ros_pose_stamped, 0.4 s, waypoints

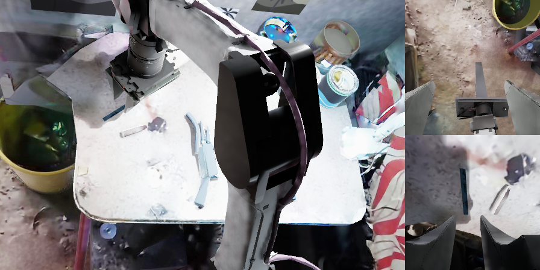R 348 -88 49, 2 -8 -100, -82 -57 3, 30. L 277 272 315, 46 1 -89, 0 -100 -1, 87. Camera -3 7 711, 37 -31 -88, -12 -95 28
right_pose: {position: {x: 0.3485, y: -0.0879, z: 0.0485}, orientation: {x: 0.886, y: -0.462, z: 0.028, w: 0.029}}
right_gripper: {position: 0.0298}
left_pose: {position: {x: 0.2770, y: 0.2722, z: 0.3153}, orientation: {x: -0.971, y: 0.003, z: -0.238, w: 0.004}}
left_gripper: {position: 0.0870}

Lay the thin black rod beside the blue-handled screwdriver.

right_pose: {position: {x: 0.3521, y: -0.0918, z: 0.0131}, orientation: {x: 0.880, y: -0.461, z: 0.099, w: 0.066}}
right_gripper: {position: 0.0285}
left_pose: {position: {x: 0.2771, y: 0.2721, z: 0.3156}, orientation: {x: -0.971, y: 0.003, z: -0.239, w: 0.004}}
